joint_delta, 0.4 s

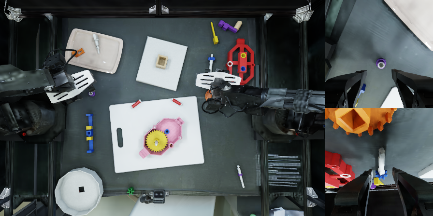R joints -15 4 45 -45 44 -63, 181 -212 35, 50 -5 -87, 9 100 0, 31. L joints 26 -16 53 1 51 -95, 91 275 59, 0 0 -100, 49 -87 0, 45. Camera 15 -8 701, 3 -1 -100, 0 -100 1

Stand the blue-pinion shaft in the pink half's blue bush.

R490524504473476523501 L500500500500500500501
